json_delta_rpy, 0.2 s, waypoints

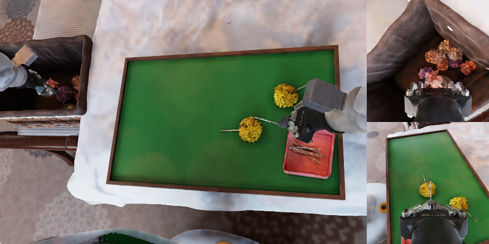R 397 -139 166, 6 56 -83, 99 -11 0, 1. L 454 656 17, 19 18 -97, -50 -83 -25, 47. Camera 177 -186 914, 23 34 -91, 23 -93 -28

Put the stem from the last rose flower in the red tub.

{"right": {"position": {"x": -8.6, "y": -19.1, "z": -4.7}, "rotation": {"roll": -1.6, "pitch": 0.0, "yaw": -0.5}, "grip": 0.00}, "left": {"position": {"x": 1.1, "y": 4.0, "z": -26.4}, "rotation": {"roll": -0.3, "pitch": 0.6, "yaw": -0.4}, "grip": 0.02}}
